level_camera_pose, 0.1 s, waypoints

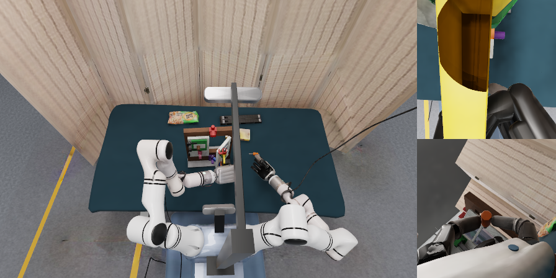R 246 1068 544, -63 -49 61, 4 76 65, 13, tips 14 96 114, 5 114 148, -8 78 94, -25 82 77, -43 76 77. L 82 1081 438, -1 99 15, 100 1 5, 5, tips 15 98 108, 43 105 137, 34 75 79, 51 74 70, 61 80 51. Camera 1255, 0 86 51, 100 0 0
R561767386437451561504576565013t500500500i500500500m500500500r500500500l500500500 L521770359499599515600501505005t500500500i500500500m500500500r500500500l500500500

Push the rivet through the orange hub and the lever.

R561767386437451560504576565000 L520772358500599515600499506000
